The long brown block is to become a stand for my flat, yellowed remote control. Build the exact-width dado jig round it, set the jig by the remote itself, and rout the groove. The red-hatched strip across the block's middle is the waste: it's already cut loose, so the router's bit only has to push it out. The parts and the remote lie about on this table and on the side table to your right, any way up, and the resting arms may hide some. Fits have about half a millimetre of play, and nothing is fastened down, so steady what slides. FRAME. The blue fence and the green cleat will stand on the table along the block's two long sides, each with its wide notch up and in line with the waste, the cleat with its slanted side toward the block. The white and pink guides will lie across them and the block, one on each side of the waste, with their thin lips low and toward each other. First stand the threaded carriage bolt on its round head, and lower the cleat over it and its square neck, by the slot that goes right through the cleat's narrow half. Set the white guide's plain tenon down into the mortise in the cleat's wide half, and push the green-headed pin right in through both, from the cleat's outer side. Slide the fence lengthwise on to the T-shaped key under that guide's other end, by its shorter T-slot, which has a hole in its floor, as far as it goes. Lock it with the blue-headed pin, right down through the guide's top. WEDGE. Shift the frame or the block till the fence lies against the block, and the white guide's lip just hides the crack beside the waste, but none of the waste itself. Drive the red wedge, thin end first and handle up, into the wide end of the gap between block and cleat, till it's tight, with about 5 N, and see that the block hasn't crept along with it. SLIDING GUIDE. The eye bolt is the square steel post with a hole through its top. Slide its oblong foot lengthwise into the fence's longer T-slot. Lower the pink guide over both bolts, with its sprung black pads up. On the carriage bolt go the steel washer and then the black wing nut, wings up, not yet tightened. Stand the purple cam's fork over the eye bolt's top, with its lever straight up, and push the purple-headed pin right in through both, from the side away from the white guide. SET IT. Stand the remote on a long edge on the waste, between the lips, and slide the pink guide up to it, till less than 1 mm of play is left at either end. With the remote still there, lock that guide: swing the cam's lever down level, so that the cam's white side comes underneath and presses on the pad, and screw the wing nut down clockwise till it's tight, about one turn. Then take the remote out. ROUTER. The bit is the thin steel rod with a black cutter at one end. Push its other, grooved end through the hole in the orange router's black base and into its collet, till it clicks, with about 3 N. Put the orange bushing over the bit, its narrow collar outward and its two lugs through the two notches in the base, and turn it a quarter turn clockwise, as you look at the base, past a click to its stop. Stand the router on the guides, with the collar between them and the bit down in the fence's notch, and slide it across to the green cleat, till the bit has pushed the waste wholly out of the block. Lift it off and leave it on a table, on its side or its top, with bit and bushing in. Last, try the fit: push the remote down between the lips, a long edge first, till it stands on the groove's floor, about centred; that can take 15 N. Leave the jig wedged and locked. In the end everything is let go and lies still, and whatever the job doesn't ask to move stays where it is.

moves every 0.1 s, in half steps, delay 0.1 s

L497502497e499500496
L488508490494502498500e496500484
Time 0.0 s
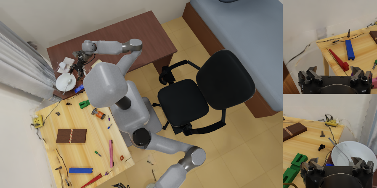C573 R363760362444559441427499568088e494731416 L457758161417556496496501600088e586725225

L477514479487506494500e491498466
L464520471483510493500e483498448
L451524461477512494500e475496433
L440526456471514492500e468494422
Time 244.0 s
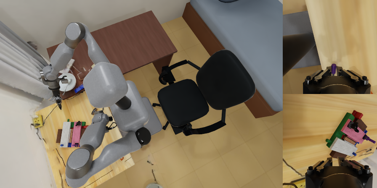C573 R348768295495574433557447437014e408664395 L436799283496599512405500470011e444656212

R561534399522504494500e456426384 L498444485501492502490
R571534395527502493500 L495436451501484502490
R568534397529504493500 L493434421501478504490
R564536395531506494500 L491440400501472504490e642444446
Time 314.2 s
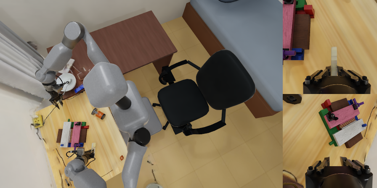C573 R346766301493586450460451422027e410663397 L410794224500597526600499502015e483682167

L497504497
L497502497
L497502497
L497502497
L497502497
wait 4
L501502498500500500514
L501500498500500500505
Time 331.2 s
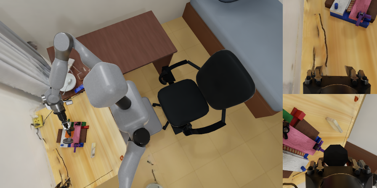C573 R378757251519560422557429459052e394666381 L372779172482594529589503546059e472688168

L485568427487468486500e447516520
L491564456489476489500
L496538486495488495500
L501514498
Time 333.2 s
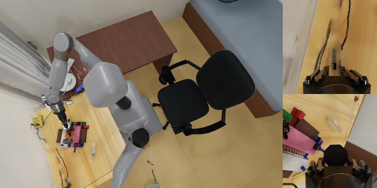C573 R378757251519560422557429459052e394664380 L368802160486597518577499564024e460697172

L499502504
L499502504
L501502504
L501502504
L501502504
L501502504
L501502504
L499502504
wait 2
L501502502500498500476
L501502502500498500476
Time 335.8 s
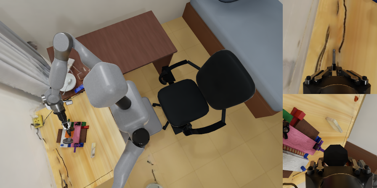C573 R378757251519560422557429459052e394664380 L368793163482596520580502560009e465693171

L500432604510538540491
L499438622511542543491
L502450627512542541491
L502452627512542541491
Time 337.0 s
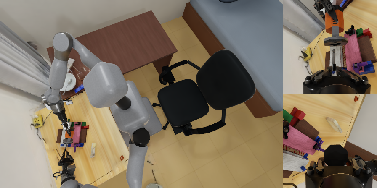C573 R378757251519560422557429459052e394664380 L369766227451560563579562503009e492695162

L500496500
L498494499
L498494499
L498494499
L498494499
L498494499
hold
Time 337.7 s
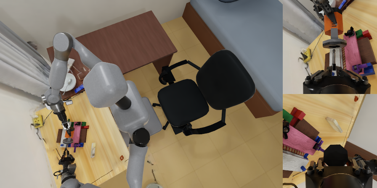C573 R378757251519560422557429459052e394664380 L369766227451560563579562503009e492695162

hold
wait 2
L505504504505496497491
L509506505508492494491
L509506511505494495491
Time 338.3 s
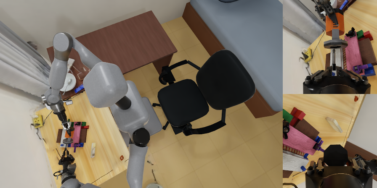C573 R378757251519560422557429459052e394664380 L369765227450559563579561507009e493695162

L508502517
L507498519
L506496516
L504496509
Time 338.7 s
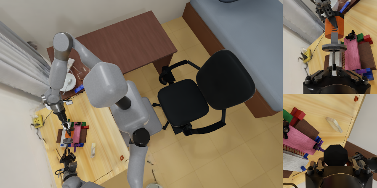C573 R378757251519560422557429459052e394664380 L371765230450559563580560508009e494695162

L501498504
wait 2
L499500502
L500498506
L502498509
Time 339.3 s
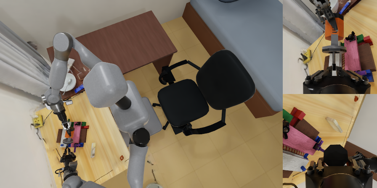C573 R378757251519560422557429459052e394664380 L371765231450559563580560508009e494695162

L502496509
L502496507
L502496507
L501498504
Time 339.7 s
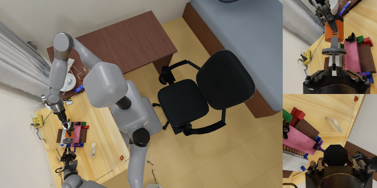C573 R378757251519560422557429459052e394664380 L371764233450559563580560508009e494695162

hold
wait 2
L500498506
L503494513
L505492520
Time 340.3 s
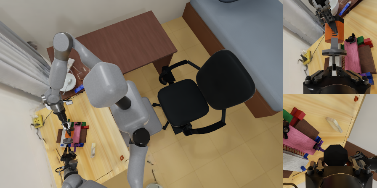C573 R378757251519560422557429459052e394664380 L371764234450559563580560508009e494694162

L505492520
L503494513
L501496511
L502496509
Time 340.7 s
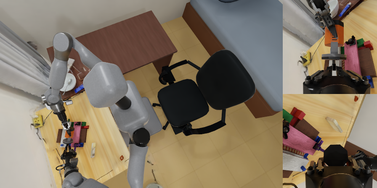C573 R378757251519560422557429459052e394664380 L372763235449559563580560508009e494694162

L501496511
L501496511
L502496509
L502496507
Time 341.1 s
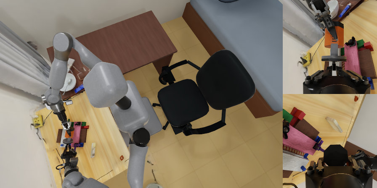C573 R378757251519560422557429459052e394664380 L372762237450559563580560508009e494694162

L501498504
L500498506
L500496506
L502496507
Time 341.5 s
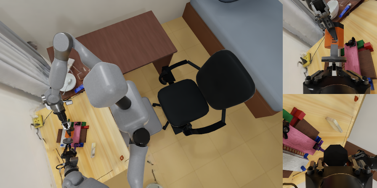C573 R378757251519560422557429459052e394664380 L372762237449559563580560508009e494694162

L502496507
L501498504
L499500502
L500500500
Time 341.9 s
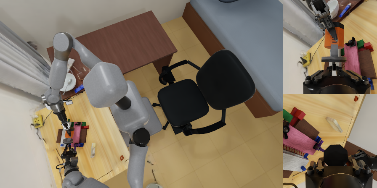C573 R378757251519560422557429459052e394664380 L372762237449559563580560508009e494694162

L499502498
hold
hold
hold
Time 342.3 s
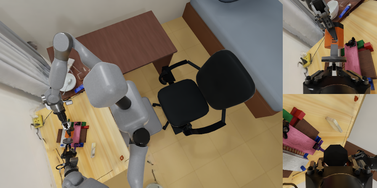C573 R378756251519560422557429459052e394664380 L372762237450559563580560508009e494694162

hold
hold
hold
L501500498498500499514
L501500498498500499506
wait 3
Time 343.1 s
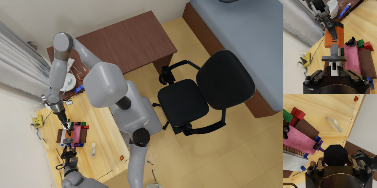C573 R378757251519560422557429459052e394664380 L372762236450559563580560508015e494694162

hold
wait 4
R493500496496484513490 L507492491500500500512
R488500492493470525490 L513486483500500500512
R480494490489462532490 L520474472501500498509
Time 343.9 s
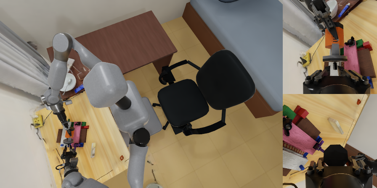C573 R377757251523561424568434468052e393665378 L373761235450560562580560507025e496693162

R478492490487456540490 L528468468
R478494490486454542490 L552462456500506494500
R482494489484454541490 L577462449500510485500
R482494491487452540490 L589468440500508484500
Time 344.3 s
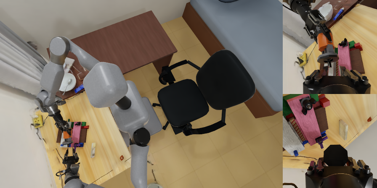C573 R374757249530561427591458502052e389666372 L385756227458564565585553502027e505693162

R484494491487452540490e488490459 L597480442501510482500
R480494490486454542490 L604498446500512479500
R483498493486454542490 L604508446499510481500
R484496491486452542490 L605520450500510479500
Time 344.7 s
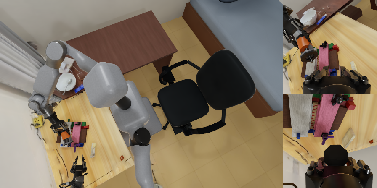C573 R372757248536566434591489539052e387665365 L408754216475569567592540494027e517695162

R484494491486452542490 L607528453502510480500
R482492491487454540490 L603540458502510480500
R484494491487454540490 L603548458500510479500e537508508
R482494489486452542490 L601556464500512479500e531502509
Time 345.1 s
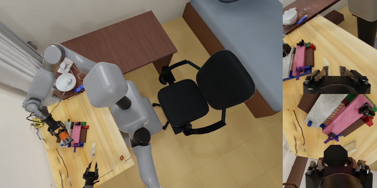C573 R369757247538571440574516566052e386664360 L428761209490572569595527486027e525697164

R482494489486452542490 L599562465502510480500
R480494488488462534490 L595570471502508480500
R482494489491472525490 L600578470500510479500
R488494490494486513490e489522509 L593584478500510479500
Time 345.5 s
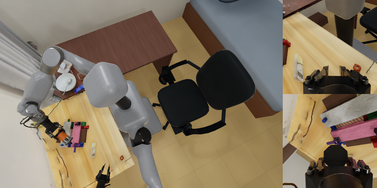C573 R366757246536577447539539584052e385664356 L450776202508572569596512476027e528693165

R494494492e486530519 L587588487500510479500
R499496496 L567576506500508484500
R499496498 L545562519501504488500e468482495
R499496498 L522532517502502492500e471478498
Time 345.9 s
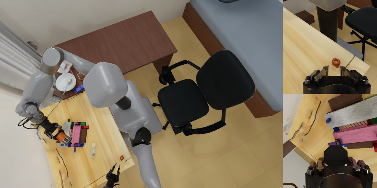C573 R365756245536577447537540584052e383667357 L463792201519571567596502471027e525691165

Re495514509 L515510506
Re495514509 L503502503
hold
hold
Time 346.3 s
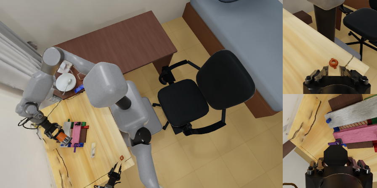C573 R365756245536577447537540584052e383668358 L465793202521571567595500470027e523690165

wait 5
L504512514
L511526528
L515530535
L514530533
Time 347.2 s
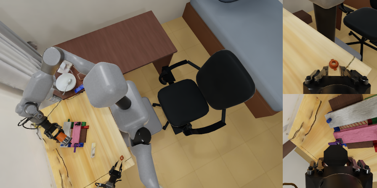C573 R365756245536577447537541584052e383668358 L466797206521571567596499471027e523690164

L509520521
L505510512
L499502504
hold
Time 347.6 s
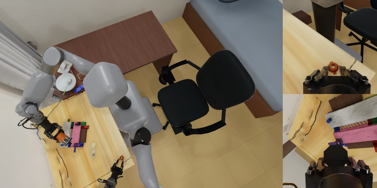C573 R365756245536577447537541584052e383668358 L467800209521570568596499471027e523691164

hold
hold
L500500500499502502473
L500500500499502502473
L500500500500500500479
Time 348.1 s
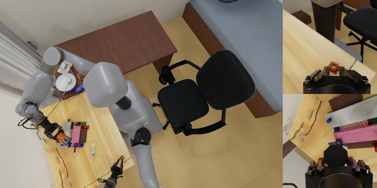C573 R365756245536577447537541584052e383668358 L467800209522571568595500470021e523691164

L501500498500500500479
L501500498500500500479
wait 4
L500488500
L502474501
L497464503500500506490
L495462505499498510490
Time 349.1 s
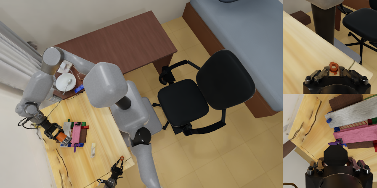C573 R365756245536577447537541584052e383668358 L468796209521571567595500470022e528694166

L490462506499494518490
L486460506499492527490e566484531
L474458511499490533490
L488452497494488529490e513338543
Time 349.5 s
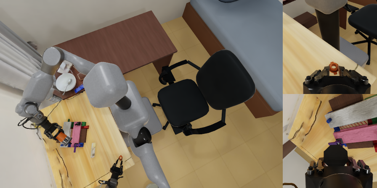C573 R365756245536577447537541584052e383668358 L465790211511573568595512472022e540699169

L497450495494484529490e547386557
L494456500494486528490
L483458508495490532490
L475454508495490534490e599546555
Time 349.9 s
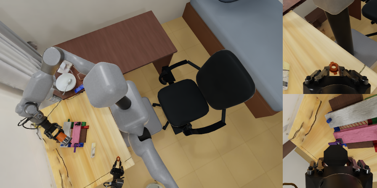C573 R365756245536577447537541584052e383668358 L462781210487576564593533481022e551682180

L466448511493488542490
L464446511492486543490
L459442513491486547490
L452438516489486549490
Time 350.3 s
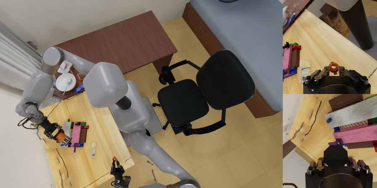C573 R365756245536577447537541584052e383668358 L456772210463573558583554486022e568692192

L443430519485488554490e568594585
L438428522480490557490e556594584
L420426526475496560490
L413430530473500559490
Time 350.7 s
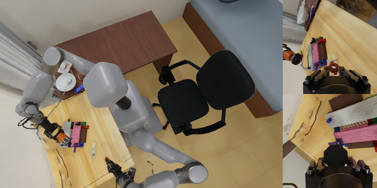C573 R365756245536577447537541584052e383668358 L444759212432559544558580482022e580710207

L403442535472510557490
L398454538469516552490e465550447
L398476540471524544490e441506405
L405500542473532536490
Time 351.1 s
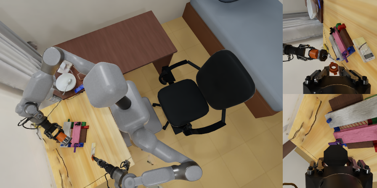C573 R365756245536577447537541584052e383668358 L423748217416538538521589459022e576723203

L413520530479534530490
L418530525480536526490
L428542521483538522490e359412380
L433546519488542522490e334404394
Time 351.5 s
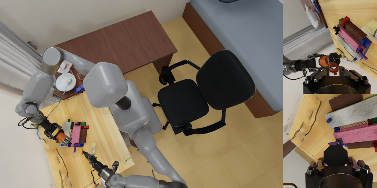C573 R365756245536577447537541584052e383668358 L405750224420525554488582444022e554716178

L437558518491544518490
L436558513491546518490
L436558515493550519490e282466462
L433556519496554522490e277496488
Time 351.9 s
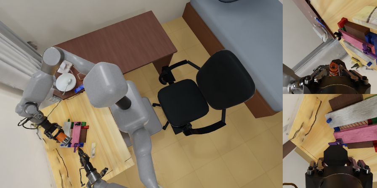C573 R365756245536577447537541584052e383668358 L391759231443515581451573452022e513702162

L444542515497544518490
L451524511498532514490
L472506503498516508490
L488502499
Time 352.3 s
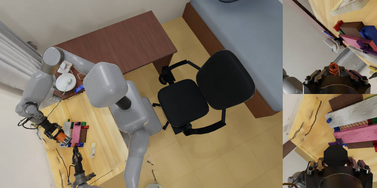C573 R365756245536577447537541584052e383668358 L384765234463511592434567466022e485703162

hold
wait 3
L495496505
L489496509499502502490
L492494508
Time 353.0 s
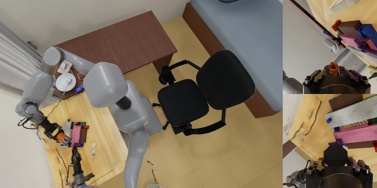C573 R365756245536577447537541584052e383668358 L382765234464512592434566465022e483703163

L495496503
hold
hold
hold
L498498501
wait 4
L498498501
L495496503
L495496503
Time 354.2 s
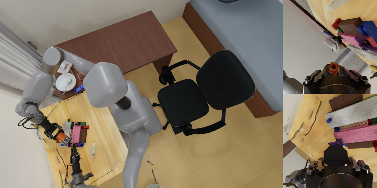C573 R365756245536577447537541583052e383668358 L381764235464512593433566466022e481703163

L495498503
L493496504
L493496504
L493494504
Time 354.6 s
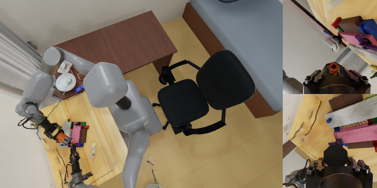C573 R365756245536577447537541583052e383668358 L380764236465512593433566466022e481703163

L493496502
L493494504
L493494504
L493494504e502508499
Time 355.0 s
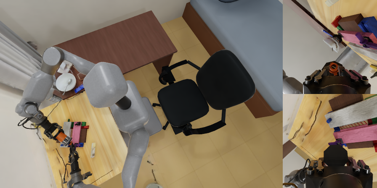C573 R365756245536577447537541583052e383668358 L379763237464512593433566466022e480703163

L495496505e504508499
L496498501
hold
L498500499
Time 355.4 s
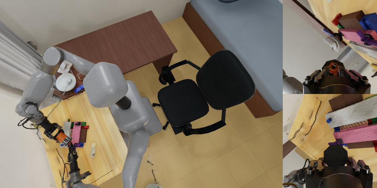C573 R365756245536577447537541583052e383668358 L378762238464512593433566466022e480704163

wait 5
L499498502
L499498502500498500490
hold
L502496501
hold
hold
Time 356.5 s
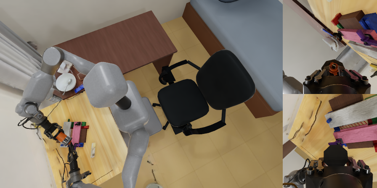C573 R365756245536577447537541583052e383668358 L377762238464512592433566465022e480704163

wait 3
L498498501
L495498503
L495498505
L495498505
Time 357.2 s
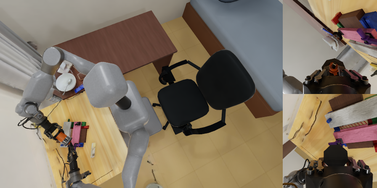C573 R365756245536577447537541583052e383668358 L377761238463512592433566465022e480704163

L495498503
L495498503
L495498503
L495498503
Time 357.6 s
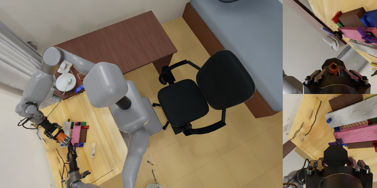C573 R365756245536577447537541583052e383668358 L376761239464512592433566465022e480703163

L497498503
L495498503
L497498503
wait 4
L498500501487492511490
L500500500473482522490
R504498499 L504496499468480524490
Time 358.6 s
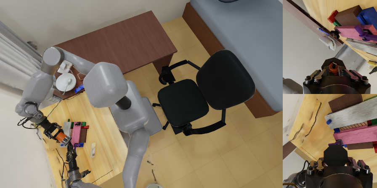C573 R364756245535577447538541583052e383668358 L375761239456518588431556454022e484701163

R506498500 L506496502468480524490
R504500499 L506496502468480524490
R504500499 L506498502469480522490e568502494
R506500500 L506498502469480522490e563508497
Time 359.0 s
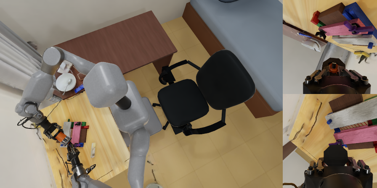C573 R364756245535577446538541583052e383668358 L375761238440529574432529433022e497698161

R504500499 L505498504470480525490
R504500501 L505498504470480525490
R504500501 L505498504468480524490
R506500502 L505500504468480524490
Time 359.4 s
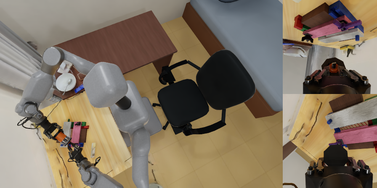C573 R364756245535577446538541583052e383668358 L374761238424532556441499420022e506699161

R506500502 L505500504471480523490
R506500502 L505500504471480523490
R506502502 L505502504469482522490e492520498
R506504502 L505504505469482522490e478526496
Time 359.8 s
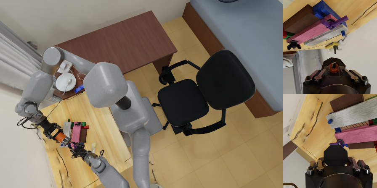C573 R364755245535577446538541583052e383668359 L374760238411528536456469416022e506700161

R505504504 L505504505471480523490
R505504504 L505506505469480522490
R505504504 L505506505469482522490
R505506504 L505506505469482522490
